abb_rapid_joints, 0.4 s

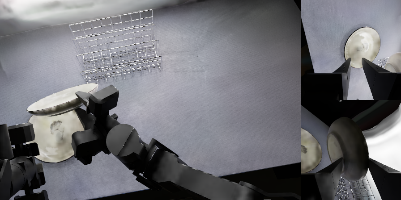R joints 47 103 56 39 14 -60, 388 104 194, 83 55 -13, 36 -33 87, 44. L joints -2 76 59 -50 1 -90, 300 237 125, 38 -2 -92, 92 -3 38, 22. Camera 150 -4 757, 34 -8 -94, -24 -97 0
T_ROB_R: MoveAbsJ [47.3,102.9,56.0,39.1,13.5,-60.2], vmax, fine, tool0;
T_ROB_R: g_MoveTo 43.6;
T_ROB_L: MoveAbsJ [-2.0,76.5,59.0,-50.3,0.5,-90.2], vmax, fine, tool0;
T_ROB_L: g_MoveTo 22.4;

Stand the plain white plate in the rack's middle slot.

T_ROB_R: MoveAbsJ [45.3,99.1,58.6,29.8,12.3,-60.0], vmax, fine, tool0;
T_ROB_R: g_MoveTo 0.0;
T_ROB_L: MoveAbsJ [-2.2,74.0,54.3,-46.1,0.6,-90.0], vmax, fine, tool0;
T_ROB_L: g_MoveTo 22.0;
